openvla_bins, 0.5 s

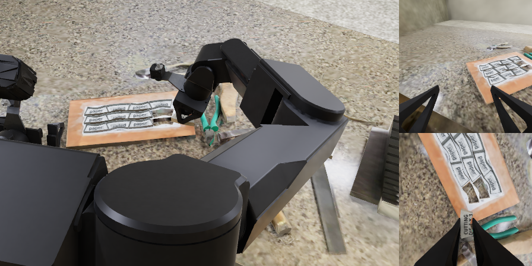R -35 -38 1058, -32 57 75, 30 -69 66, 22. L -349 -19 1026, 20 -42 89, 98 13 -15, 99. Camera 803, 0 -68 -73

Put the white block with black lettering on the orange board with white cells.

124 133 140 128 128 128 0 128 128 128 128 128 128 253
